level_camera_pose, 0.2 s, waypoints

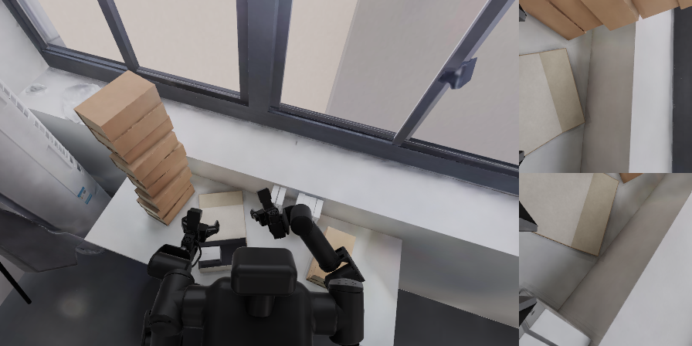R 35 1136 512, -26 74 62, 91 -2 41, 62. L -198 1104 454, 13 58 81, 98 4 -18, 107. Camera 1325, 2 85 52, 100 -3 0
R509784378474574562591498541062 L450776363513558581598504482107

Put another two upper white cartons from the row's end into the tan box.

R521784390503574567600500496063
